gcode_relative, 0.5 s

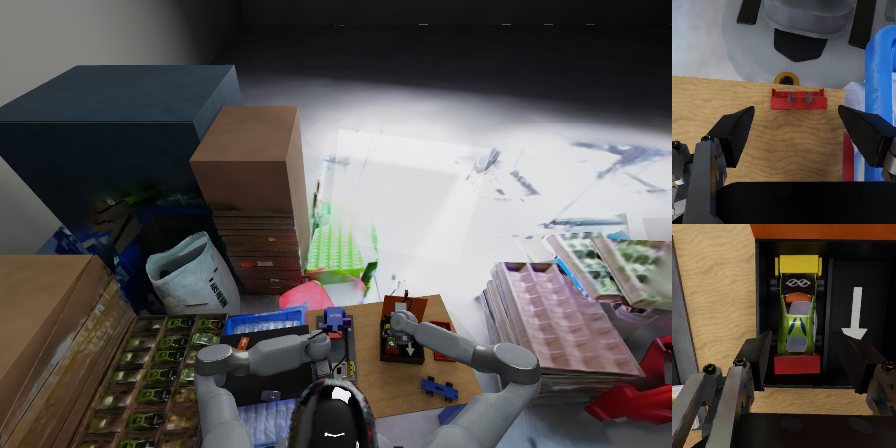R 511 -246 164, 28 -3 -96, -8 -100 1, 56. L 242 27 111, -52 -13 -85, -24 97 0, 77. Camera -68 -8 1436, 71 1 -71, 1 -100 0

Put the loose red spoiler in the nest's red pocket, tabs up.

T1 G91 G1 X0.0 Y0.0 Z0.0 A0.0 B0.0 C0.0 S56.0
T2 G91 G1 X-8.1 Y-1.9 Z-15.5 A0.0 B-0.1 C0.0 S45.1
